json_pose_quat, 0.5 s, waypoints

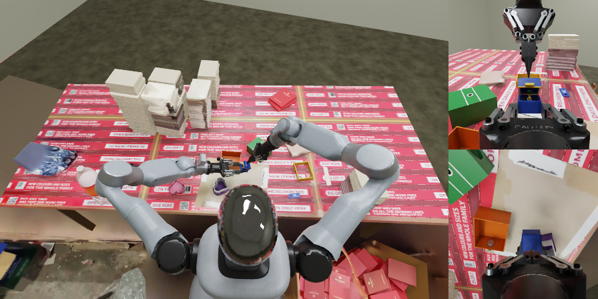R 475 -44 159, -9 57 -82, -99 -17 -1, 0. L 470 -22 109, 16 -95 -28, -99 -16 0, 36. Camera -154 36 1192, 56 3 -83, 3 -100 -2
{"right": {"position": [0.475, -0.044, 0.159], "rotation": [0.197, -0.730, 0.614, 0.227], "gripper": 0.000}, "left": {"position": [0.470, -0.022, 0.109], "rotation": [0.387, 0.609, -0.519, 0.458], "gripper": 0.036}}

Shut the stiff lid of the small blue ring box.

{"right": {"position": [0.472, -0.031, 0.153], "rotation": [0.165, -0.741, 0.623, 0.189]}, "left": {"rotation": [0.388, 0.609, -0.519, 0.457], "gripper": 0.000}}
